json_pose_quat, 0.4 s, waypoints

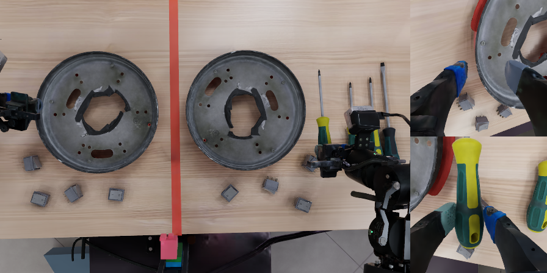R 264 -302 92, 21 19 -96, 2 -98 -19, 30. L 365 261 114, 20 -27 -94, -20 -95 23, 39. Camera 296 -39 808, 0 -4 -100, -2 -100 4
{"right": {"position": [0.264, -0.302, 0.092], "rotation": [0.096, -0.990, 0.001, -0.108], "gripper": 0.030}, "left": {"position": [0.365, 0.261, 0.114], "rotation": [0.126, 0.982, -0.090, 0.111], "gripper": 0.039}}

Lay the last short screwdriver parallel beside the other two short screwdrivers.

{"right": {"position": [0.278, -0.341, 0.037], "rotation": [0.086, -0.991, 0.004, -0.105], "gripper": 0.000}, "left": {"rotation": [0.126, 0.982, -0.091, 0.111], "gripper": 0.038}}
